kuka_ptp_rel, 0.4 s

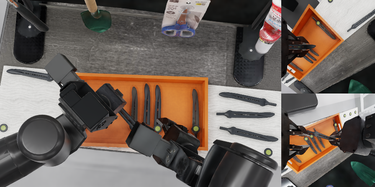R joints -35 -39 68 -115 -39 60 -10, 394 -54 108, 44 35 -83, 85 -45 26, 30. L joints -37 29 -67 -92 134 -14 69, 443 50 97, 19 -18 -97, 71 -65 26, 13. Camera 298 -21 950, 21 2 -98, 9 -100 0

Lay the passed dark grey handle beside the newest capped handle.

R: PTP_REL {A1 6.42, A2 -2.37, A3 -3.45, A4 -3.08, A5 -0.27, A6 -6.29, A7 -6.69}
R: GRIP(30.9)
L: PTP_REL {A1 -0.84, A2 -3.74, A3 -0.94, A4 2.52, A5 -0.96, A6 -1.37, A7 0.59}
L: GRIP(0.0)
